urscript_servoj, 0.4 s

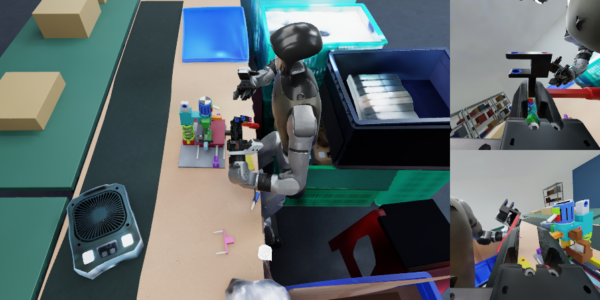R joints 22 -60 16 -33 63 -25 43, 168 -75 207, 42 87 26, 90 -37 -24, 28. L joints -13 36 -18 1 -50 -62 -68, 187 69 238, 1 -84 53, -70 -39 -60, 10. Camera 260 737 948, -3 -61 -79, -100 5 0
servoj([0.3812, -1.0540, 0.2721, -0.5768, 1.1074, -0.4442, 0.7492]) # right
rq_move(170) # right
servoj([-0.2254, 0.6340, -0.3147, 0.0213, -0.8680, -1.0778, -1.1892]) # left
rq_move(225) # left

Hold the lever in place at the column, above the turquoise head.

servoj([0.3146, -1.0951, 0.1814, -0.5911, 1.0778, -0.4633, 0.7091]) # right
rq_move(165) # right
servoj([-0.2098, 0.6668, -0.3294, 0.0213, -1.0010, -0.9941, -1.1804]) # left
rq_move(255) # left
